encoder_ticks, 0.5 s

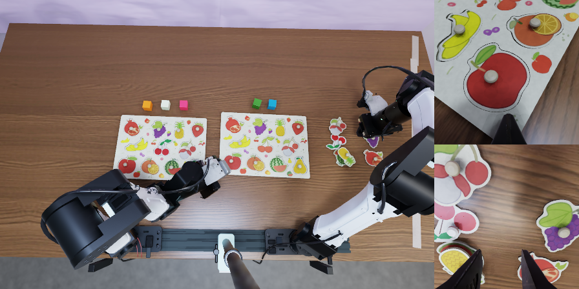R joints -34 118 90 -62 0 -43, 326 -466 65, 0 0 -100, 17 -98 0, 29. L joints -50 101 14 50 8 6, 204 -21 18, 42 -70 -58, -86 -51 0, 0. Camera 60 0 795, 29 -1 -96, 1 -100 1
1656,3395,3076,1348,2052,1553,29,1479,3193,2211,2612,2144,2120,0

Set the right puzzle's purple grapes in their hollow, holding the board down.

1576,3507,3204,1331,2052,1618,29,1478,3199,2207,2568,2134,2122,0
